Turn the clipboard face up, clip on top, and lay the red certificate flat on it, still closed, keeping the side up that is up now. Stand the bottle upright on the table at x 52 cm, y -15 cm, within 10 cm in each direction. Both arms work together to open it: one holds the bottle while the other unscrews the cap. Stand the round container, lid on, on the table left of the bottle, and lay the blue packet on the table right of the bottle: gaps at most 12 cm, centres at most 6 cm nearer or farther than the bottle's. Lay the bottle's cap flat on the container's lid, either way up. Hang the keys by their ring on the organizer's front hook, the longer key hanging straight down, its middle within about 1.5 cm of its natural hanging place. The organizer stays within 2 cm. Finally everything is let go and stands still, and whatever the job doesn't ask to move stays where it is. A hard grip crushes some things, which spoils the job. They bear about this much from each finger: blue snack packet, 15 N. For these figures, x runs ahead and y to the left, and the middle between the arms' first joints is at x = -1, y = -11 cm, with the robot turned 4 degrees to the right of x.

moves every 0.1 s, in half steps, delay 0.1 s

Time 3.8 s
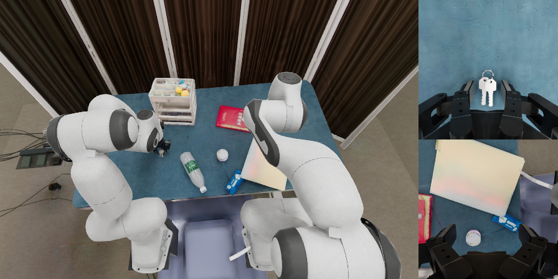C560 R553711371497600497497497400085e553623256 L428779394500600500600500509038e423625328

L500498498
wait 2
L500498502500500500462
L500496504500500500462
L500498504500500500466
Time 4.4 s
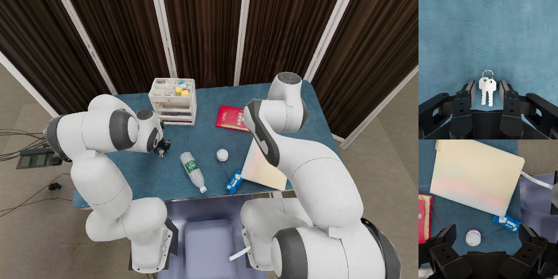C560 R553711371497600497497497400085e553623256 L428779395500600500600500509025e423625328

L500500500500500500476
L500500498500500500478
L500500500500500500478
L500500500500500500478
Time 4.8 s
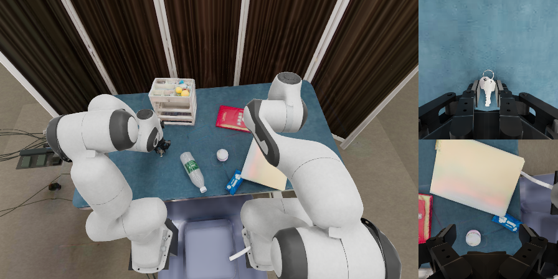C560 R553711371497600497497497400085e553623256 L428779395500600500600500509022e423625327

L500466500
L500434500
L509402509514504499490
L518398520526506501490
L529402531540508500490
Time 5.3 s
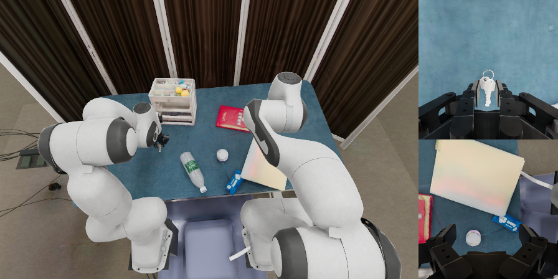C560 R553711371497600497497497400085e553623256 L429764397499600507600500507021e426620315

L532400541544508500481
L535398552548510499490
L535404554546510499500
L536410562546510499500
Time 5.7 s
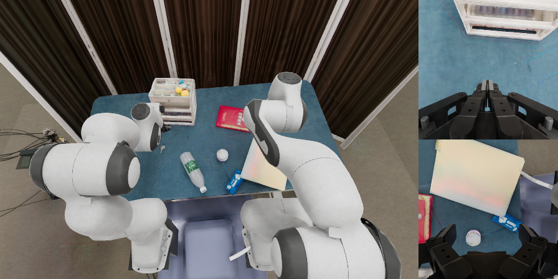C560 R553711371497600497497497400085e553623256 L435743407501592539600499501001e431616298

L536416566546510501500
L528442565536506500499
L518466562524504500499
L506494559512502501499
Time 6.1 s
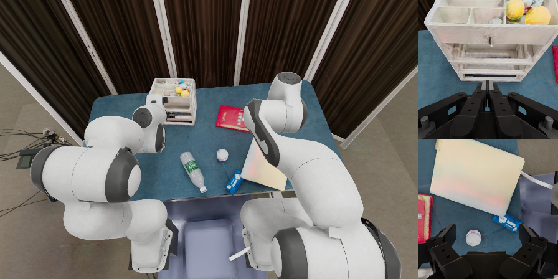C560 R553711371497600497497497400085e553623256 L442727420504577564600499495001e432616297

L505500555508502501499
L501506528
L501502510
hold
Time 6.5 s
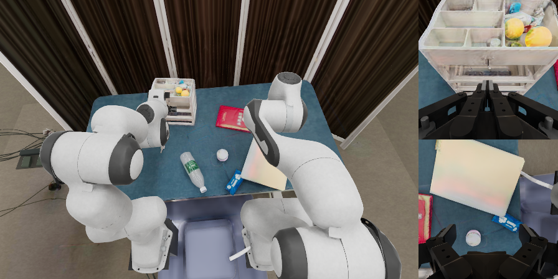C560 R553711371497600497497497400085e553623256 L443727429505574568600500493001e432617306

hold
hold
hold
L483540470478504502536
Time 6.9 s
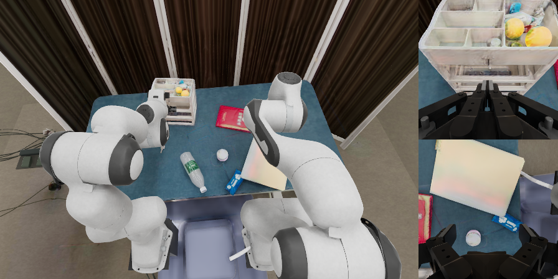C560 R553711371497600497497497400085e553623256 L443727428504574568600500493001e432617306

L464580438455508506536
L451596425445508507534
L462584436451508505525
L469584445455508506515
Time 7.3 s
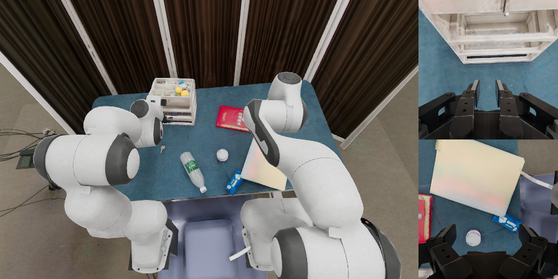C560 R553711371497600497497497400085e553623256 L436745414504592538599501488032e429617306

L464580454459508506506
L475572465467506505500
L483568472472504503500
L484562482479502504500
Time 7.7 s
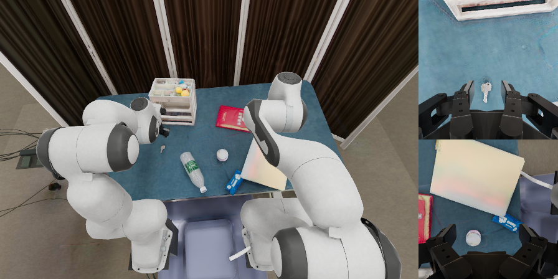C560 R553711371497600497497497400085e553623256 L430760405502599514599500483038e427620315

L487558487481502504500
L491554491484502502500
L493556491484502502500
L494534499492502501500
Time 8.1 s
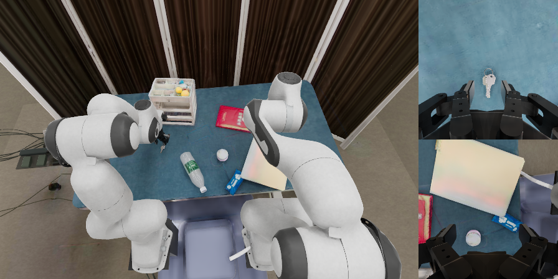C560 R553711371497600497497497400085e553623256 L428771402501600502598500482038e426623323

L496512502
L500494502
hold
hold
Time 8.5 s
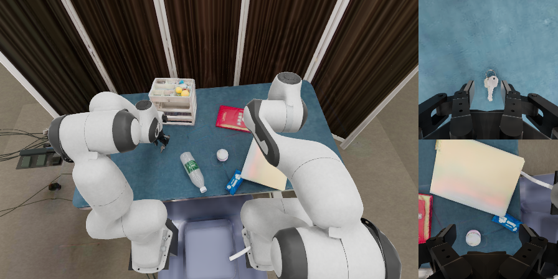C560 R553711371497600497497497400085e553623256 L428773402500600500598500481038e425624327

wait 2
L502506500
L502512500
L502514500
L502514500
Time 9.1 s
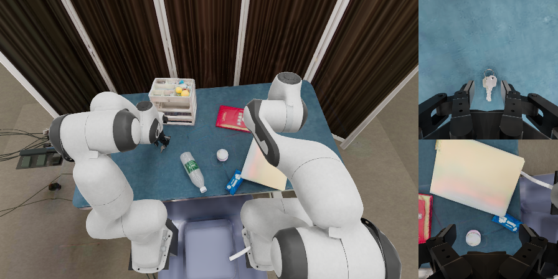C560 R553711371497600497497497400085e553623256 L428775402501600500598499481038e425625328

L502512498500502502500
L502512498
L502514498
L500514500
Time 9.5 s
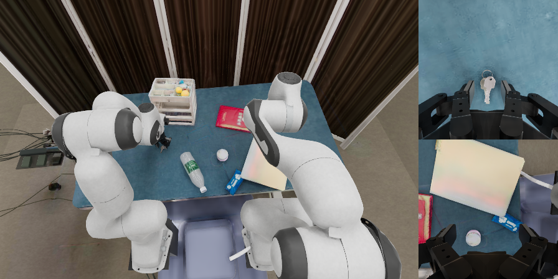C560 R553711371497600497497497400085e553623256 L429777401500600499598500480038e426626330

L500512500
L500508502
L500504502
L498506502
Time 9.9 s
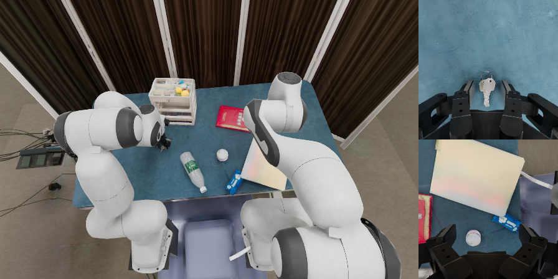C560 R553711371497600497497497400085e553623256 L429779401500600500598500480038e426627331

L498506500
L500508502
L500500500
hold
L500498498
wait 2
L500498500500500500462
L500498500500500500462
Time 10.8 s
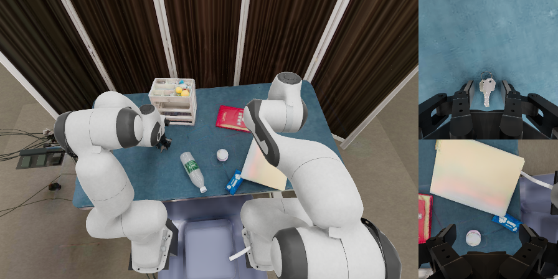C560 R553711371497600497497497400085e553623256 L429779401500600500598500480036e426627331

L500498498500500500465
L500500498500500500475
L498502498500500500478
L498502500500500500478
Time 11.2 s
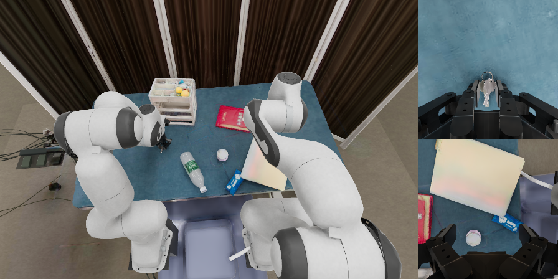C560 R553711371497600497497497400085e553623256 L429779401500600500598500480022e426626329

L498502500500500500478
L498476500
L498452500
L506422505506498499490
L513414509514498497490
L522406518531496495490
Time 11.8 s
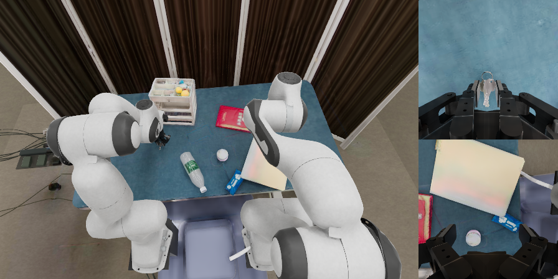C560 R553711371497600497497497400085e553623256 L429768402500600503598501481022e427622322

L527394527543494494490
L535386536551492493490
L538388538551492491490
L541396550553492491490
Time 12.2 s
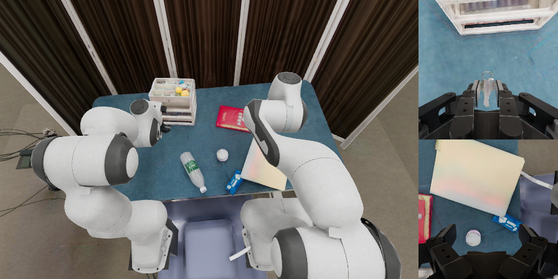C560 R553711371497600497497497400085e553623256 L435746409503594534599502487022e430616303

L539400554553492493490
L530428559541492494490
L524452561531494495490
L510484561516498498490
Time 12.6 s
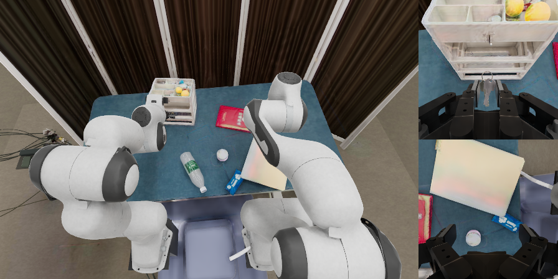C560 R553711371497600497497497400085e553623256 L442728420504577563600500493022e431616298

L508498559510500499490
L501506532
L501498514
L502496496
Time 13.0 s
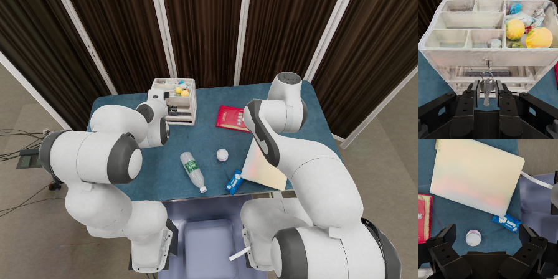C560 R553711371497600497497497400085e553623256 L443727429505574568600500493022e431617306

L502496498
hold
hold
hold
L505502513
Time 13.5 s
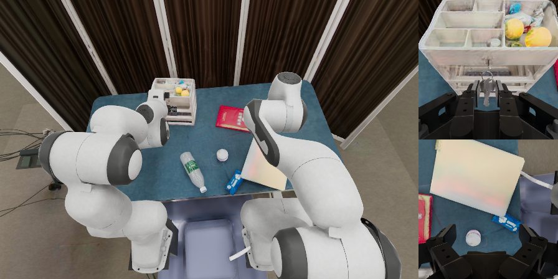C560 R553711371497600497497497400085e553623256 L443727429505573568600500493022e432617307

L508506521
L506508519
L503510514
L501508512
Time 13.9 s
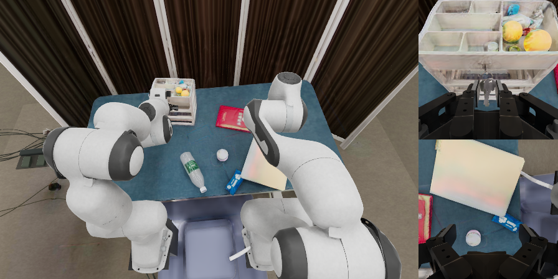C560 R553711371497600497497497400085e553623256 L444728431505574568600500493022e432618309

L503508512
L503510510
L502510504
L500512504
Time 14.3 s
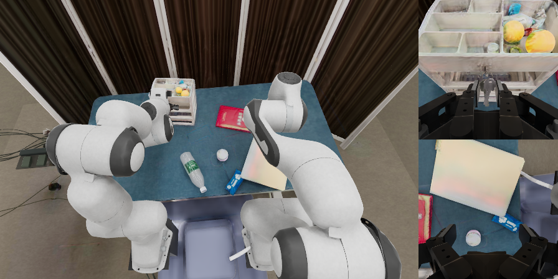C560 R553711371497600497497497400085e553623256 L444730433505574568600500493022e432619313

L499512506
L501510506
L500510504
L502506502
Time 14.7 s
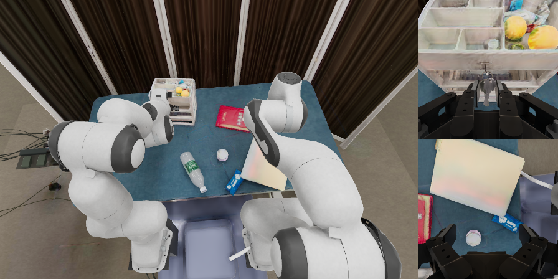C560 R553711371497600497497497400085e553623256 L444732433505574568600500493022e432619315

hold
hold
hold
R518526486491524513460 L500500502500500500520
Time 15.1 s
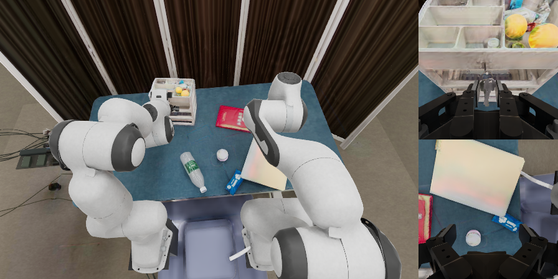C560 R553711371497600497497497400085e553623257 L444732434505573568600500493022e432620315

R535552471483548524460 L500500502500500500520
R552568465479556532463 L500500502500500500520
R545564472481556530472 L500500500500500500512
R537560472481556530481
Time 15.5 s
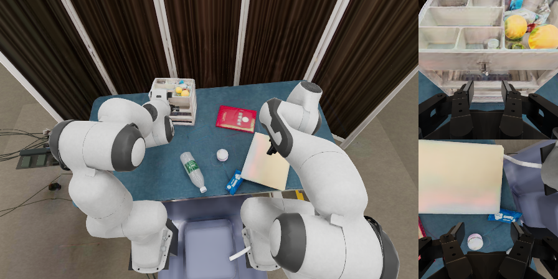C560 R561723365474596489462479410054e553621262 L444732434505573568600500493042e432620315

R541562472479554528490
R543564470481554528500 L498490480
R543562474481556530500 L498482462
R543562472481556530500 L492474437486502499500
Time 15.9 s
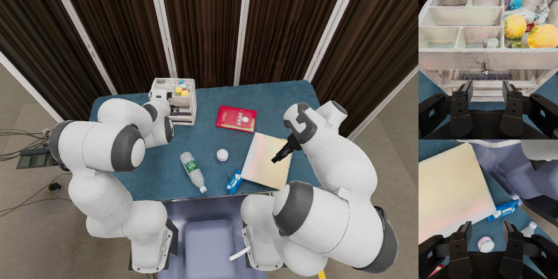C560 R568734359453588490438459433044e555618271 L444731432505573568600500493042e431619312

R545562470479556530500 L491476427472506499500
R545562474479556528500 L487480434454512497500
R545564474481556528500 L490488441446516497500
R545566474483554528500 L489498447440518496500
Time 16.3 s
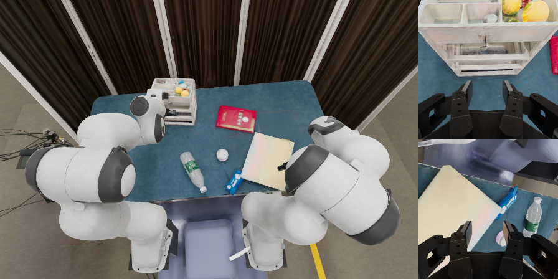C560 R577747352433574502429436470044e562616287 L442728418509587549599497488042e429615295

R543568474483554528500 L487492452442516496500
R538564480483546526500 L489494447440518496500
R532558485486538523500 L489494449440518498500
R527554491488534519500 L490498475464510498500
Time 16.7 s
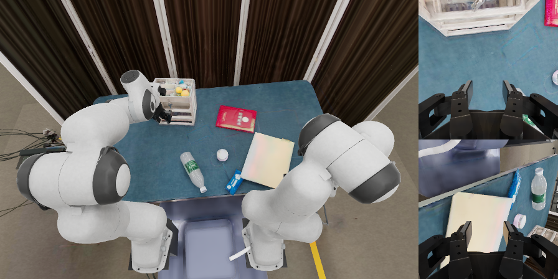C560 R585760346424562519438422505044e573620308 L440727406515599507597487479042e427615294

R525554488490534517500 L498496498490502499500
R515532491495520510500
R506510499 L503500492
R501494510
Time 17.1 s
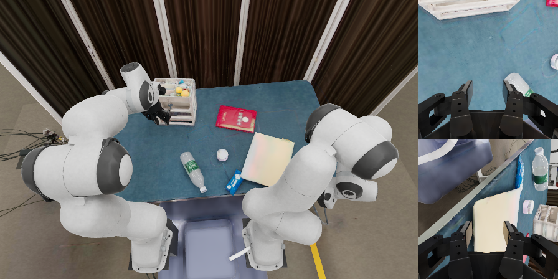C560 R589769344423556530448417520044e582627321 L439727405515599496596484478042e427616298

R500496504
R500502496
hold
hold
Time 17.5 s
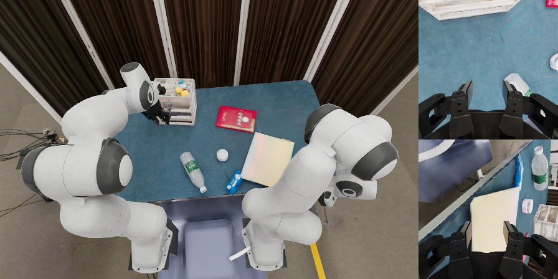C560 R589768345423556530448417520044e582627321 L439727405515599496596484478042e427616298

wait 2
R498506502
R494512503
R494514503
R493514505500498500500
R495512506
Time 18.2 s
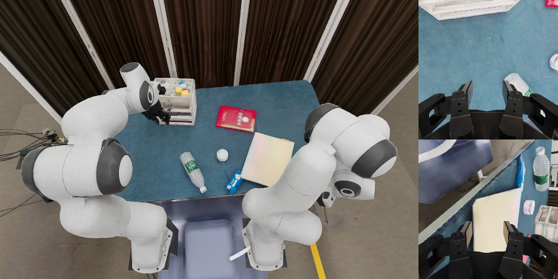C560 R588770345422556529448417520044e582628323 L439727405516599496596484478042e427616298

R495510508
R495512506
R498510504
R498510504
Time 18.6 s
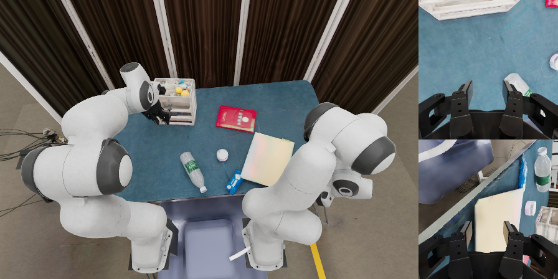C560 R587772345422556529448417520044e583629325 L439727405516599496596484478042e427616298

R500508502
R502506502
R502506502
R500506504
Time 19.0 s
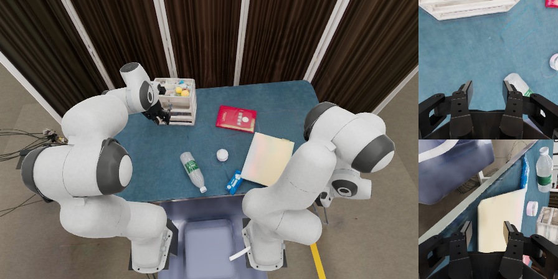C560 R587773345422556529448417520044e583630326 L439727405516599496596484478042e427616298

R500506504
R500506502
R500508502
R500508502
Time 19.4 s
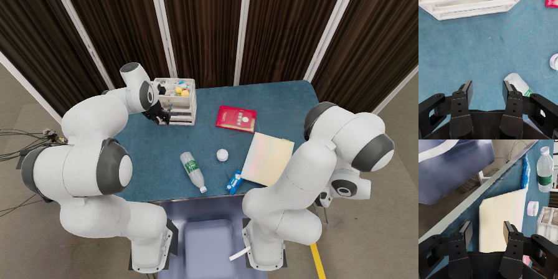C560 R587774346422556529448417520044e584631327 L439727405516599496596484478042e427616298

R502510502
R500500500
hold
hold
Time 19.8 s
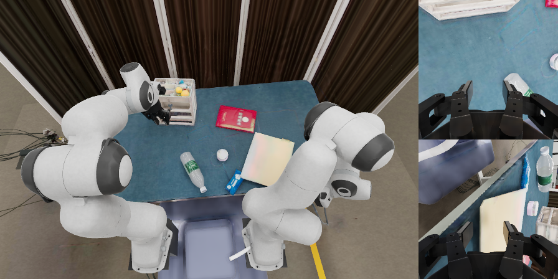C560 R587774346422555529448417520044e584631327 L439727405516599496596484478042e427616298

hold
R496500502
R494498501
R487498505
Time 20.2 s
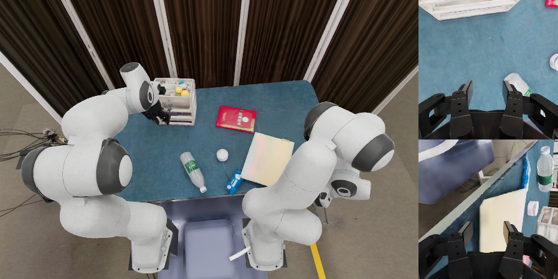C560 R587774346422556529448417520044e584631327 L439727405516599496596484478042e427616298

R483498506
R489500505
R489500505
R487500507
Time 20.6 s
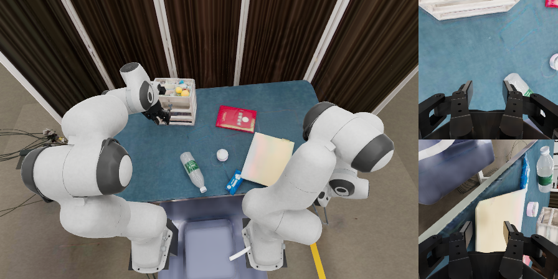C560 R585774346422556529448417520044e583630326 L439727405516599496596484478042e427616298

R487500507
R494500503
hold
hold
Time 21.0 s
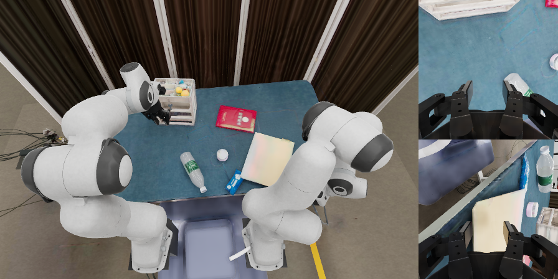C560 R583774347422556529448417520044e582630326 L439727405516599496596484478042e427616298

hold
R500498502500500502460
R500496502500500502460
R500496502502500502460
R500498500502500500469
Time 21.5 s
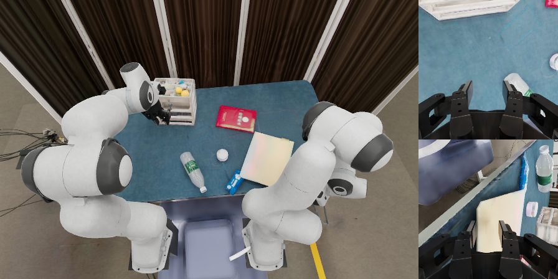C560 R583774347422556529448417520026e582630326 L439727405516599496596484478042e427616298

R500498500500500500479
R500498500500500500488
R500500500500498500490
R500500500500498500490
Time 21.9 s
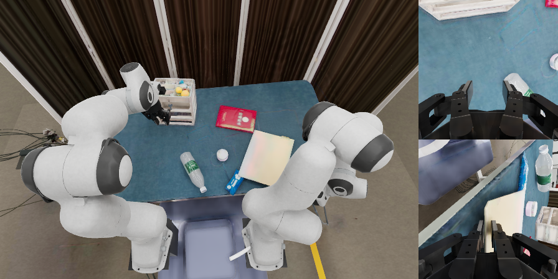C560 R583774347422556529448417520010e582629326 L439727405516599496596484478042e427616298

R500500500500500500490
R491458505
R485416511
R474386516
